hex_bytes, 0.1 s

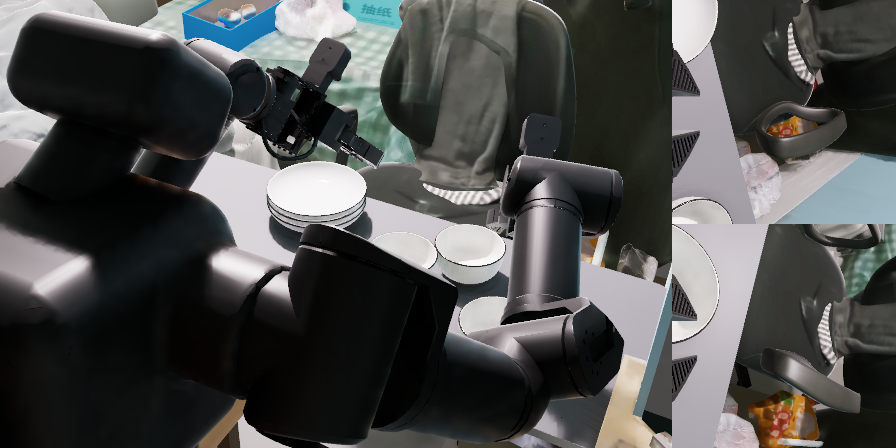R 276 768 1074, 2 69 72, 98 12 -14, 25. L 52 689 1158, 50 69 52, 71 1 -70, 25. Camera 883, 0 58 81, 100 0 0

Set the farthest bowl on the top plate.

8088007FE800800800C23800800800800800800C21
